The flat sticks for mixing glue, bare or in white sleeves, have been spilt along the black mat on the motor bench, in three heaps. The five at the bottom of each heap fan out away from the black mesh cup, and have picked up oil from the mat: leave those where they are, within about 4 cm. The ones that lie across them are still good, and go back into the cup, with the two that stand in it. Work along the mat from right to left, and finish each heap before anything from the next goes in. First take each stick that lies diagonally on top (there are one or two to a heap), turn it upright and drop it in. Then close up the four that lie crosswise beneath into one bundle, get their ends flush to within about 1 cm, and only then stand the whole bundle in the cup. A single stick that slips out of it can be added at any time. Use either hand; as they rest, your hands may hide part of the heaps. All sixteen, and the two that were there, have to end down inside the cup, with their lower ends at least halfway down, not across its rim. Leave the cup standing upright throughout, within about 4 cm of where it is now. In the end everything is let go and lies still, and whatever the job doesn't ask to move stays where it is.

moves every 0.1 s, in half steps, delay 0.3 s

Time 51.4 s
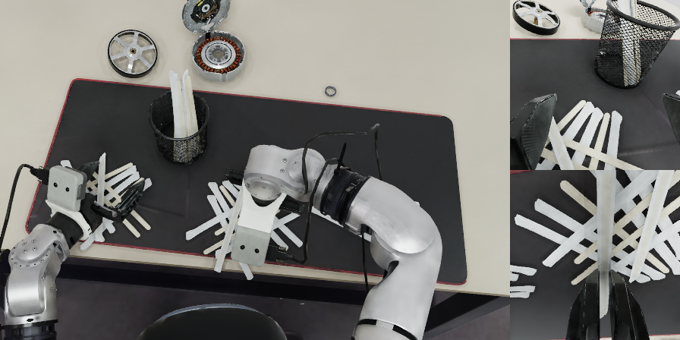C565 R514703329499600510403496524007e552648300 L462696341550526583586478455083e446685257

R474448531483566559500
R476448534483566559500
R478446536484566557500
R478444536484566557500
R480444536484568557500
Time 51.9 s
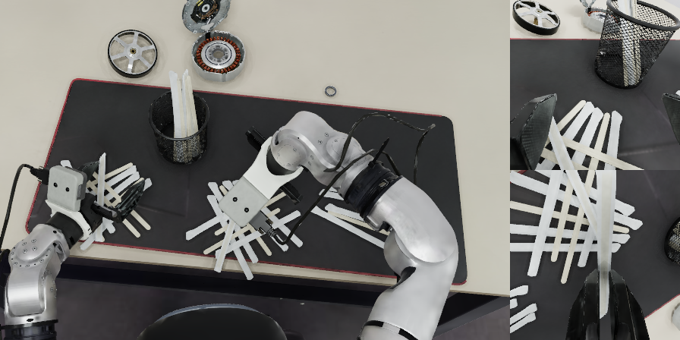C565 R510692336463593508434468568007e556648298 L462696341550526583586478455083e446685257

R478446534484566557500
R478444534484566557500
R480444534486566557500
R484442534486566557500
R484442534484566557500
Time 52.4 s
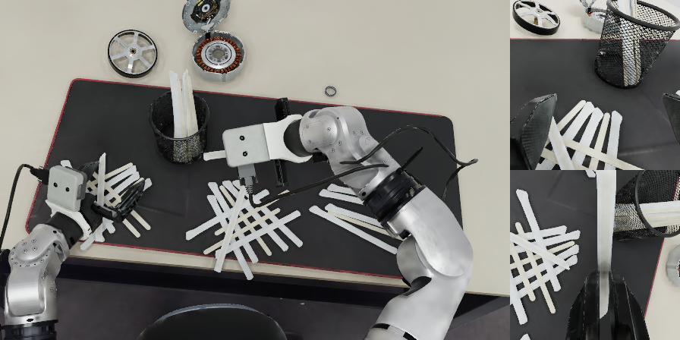C565 R505681345436572525492461592007e560650295 L462696341550526583586478455083e446685257

R484442534484564555500
R482444532484564555500
R486444533484564555500
R488444533484564555500
R480454532487554547500e442548514
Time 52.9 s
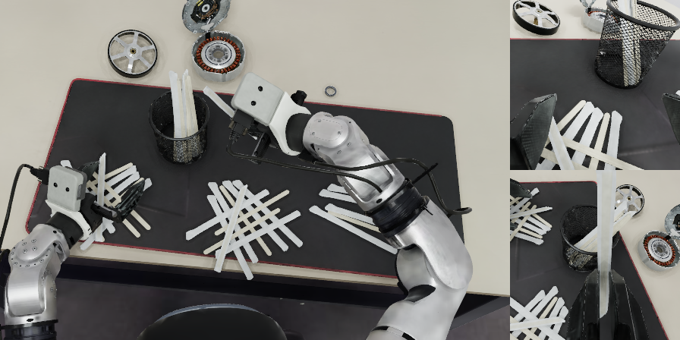C565 R502669353430547554552481584007e559655294 L462696341550526583586478455083e446685257

R470466531490546539500e432542515
R456486529494530521500
R446504530497518510500
R441520524500508502500
R446538518502506496500
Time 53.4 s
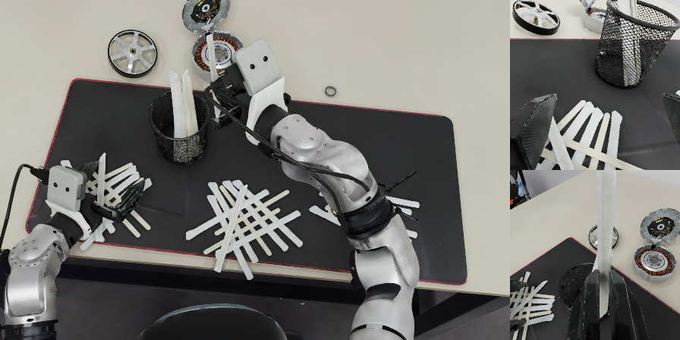C565 R494660360442532575581511558007e549663297 L462696341550526583586478455083e446685257

R467556506505504494500
R480568496504502496500
R491576487
R492572483504498496500
R492560485506498497500
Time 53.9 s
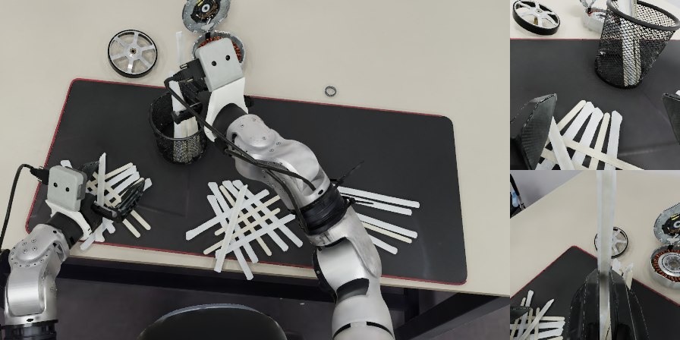C565 R485669362444532576583514554007e540667297 L462696341550526583586478455083e446685257

R490550485506496499500
R491530489506496499520
R493512493504498498520
R491500495504498498512
R492502495
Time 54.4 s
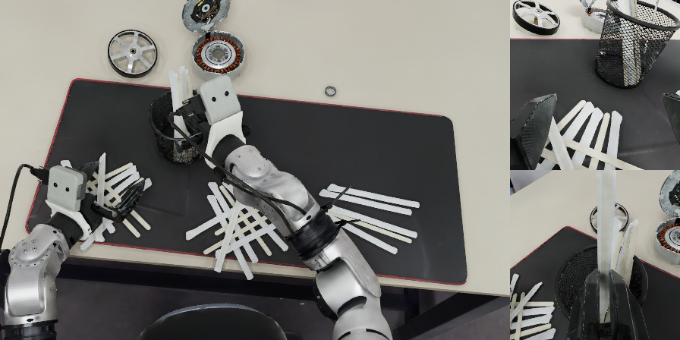C565 R485683360445532577583514554014e541674292 L462696341550526583586478455083e446685257

R492502495
R491502493
R492502495
R494498495
hold
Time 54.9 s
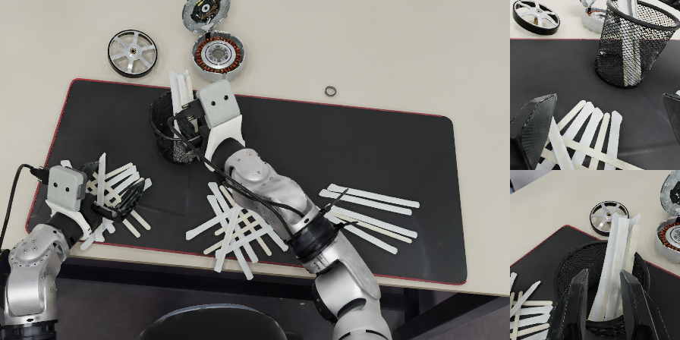C565 R484684360444532577583513555026e541674292 L462696341550526583586478455083e446685257

hold
hold
hold
R521492472500498498500
R542484444500496496500
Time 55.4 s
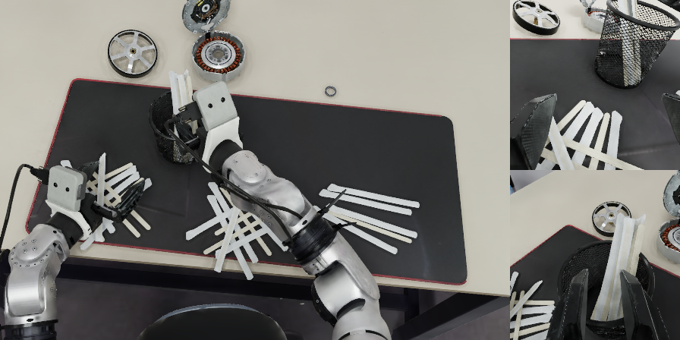C565 R484683359444531577583512555026e543675291 L462696341550526583586478455083e446685257

R542482432504478484518
R529484435507462473518
R518504446511442455510
R508520449512430445500
R509530457515424437500
R515536459515424433500
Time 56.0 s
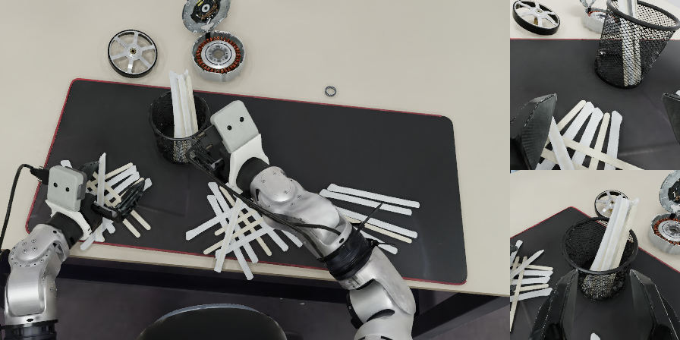C565 R492682347436538567571496570043e553671289 L462696341550526583586478455083e446685257

R522538462515426433500
R526538465516428431500
R528538467516428431500
R530538469516428431500
R533536472518428432500
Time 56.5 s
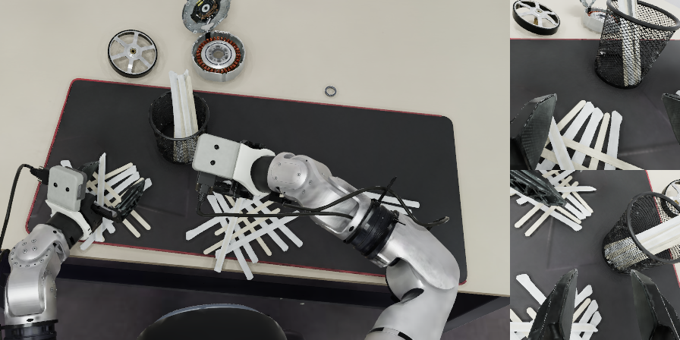C565 R493687337431566531508464593044e559657294 L462696341550526583586478455083e446685257

R533534472518428432500
R531532471517426434500
R531532473517428434500
R531530477517430434500
R530528479519432436500
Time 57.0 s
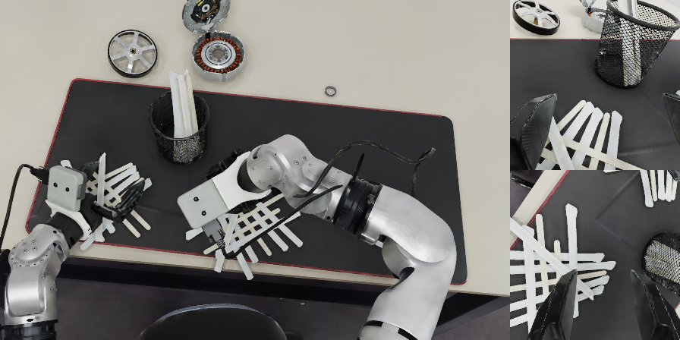C565 R497694327461592508437468570044e553647299 L462696341550526583586478455083e446685257

R527536489516448449500
R523546494512464465500
R514530502506484483500
R509512509505498492500
R505500511
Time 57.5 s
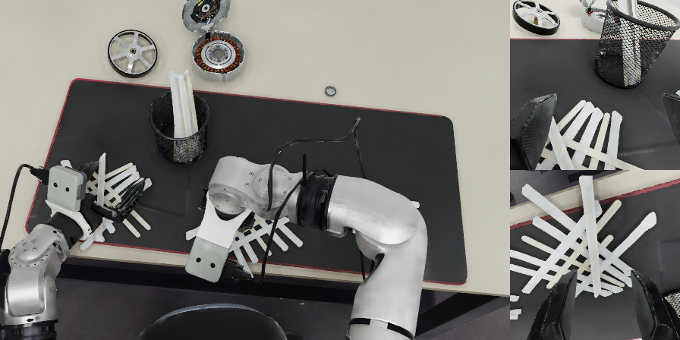C565 R501702321498600509404496526044e545644302 L462696341550526583586478455083e446685257

R501498510
R501496510
R501496510
R501496508
R499496506
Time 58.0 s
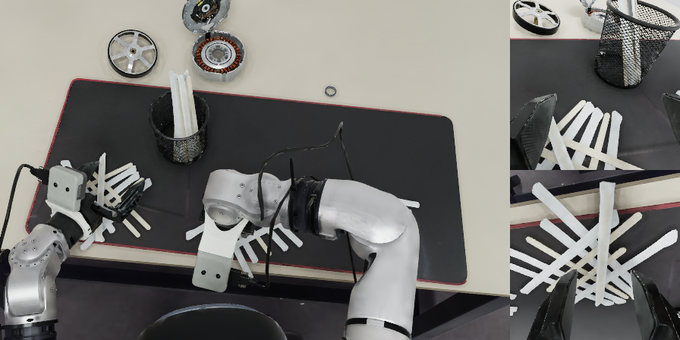C565 R502704321502599510403499523044e544645302 L462696341550526583586478455083e446685257

R500498504
hold
hold
hold
hold
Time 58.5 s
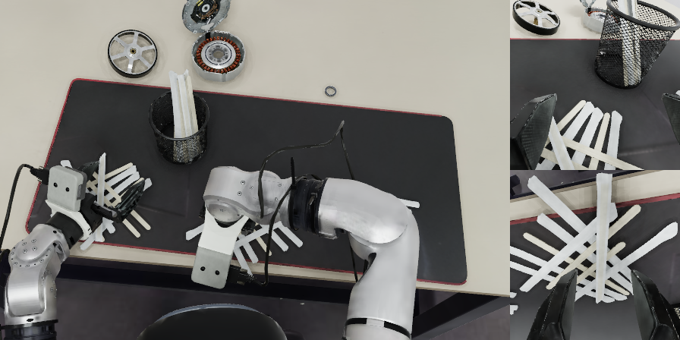C565 R502704322501599511403499525044e544645302 L462696341550526583586478455083e446685257

R500506500500500500478
R500512500500500500478
R502516498498500500488
R502520498
R500520498
R500520498
